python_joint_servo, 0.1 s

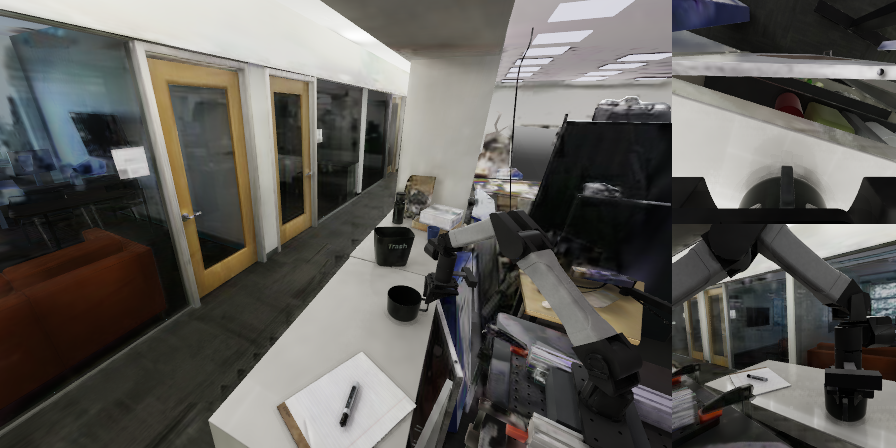R joints -39 149 111 -52 0 116, 413 -278 87, 1 -1 -100, -43 90 -1, 38. Camera 265 596 728, 49 -78 -39, -84 -54 2
arm.servo_j([-0.673, 2.594, 1.932, -0.901, -0.001, 2.025])
arm.gripper.move(0.038)

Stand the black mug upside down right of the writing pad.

arm.servo_j([-0.690, 2.606, 1.904, -0.883, -0.009, 2.026])
arm.gripper.move(0.040)
